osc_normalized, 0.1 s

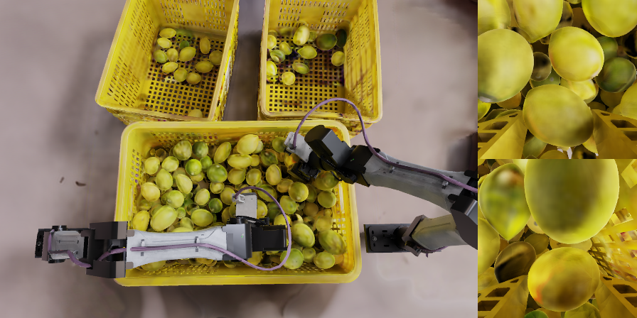R 234 -173 207, 23 42 -88, 87 -49 -1, 57. L 38 -31 209, 17 -16 -97, 4 -98 17, 55. Camera 43 10 1070, 22 -1 -98, -1 -100 1

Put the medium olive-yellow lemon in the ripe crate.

[-0.003, 0.003, 0.089, 0.002, -0.005, 0.000, -0.09, 0.006, 0.018, 0.113, -0.012, 0.002, 0.010, -0.04]
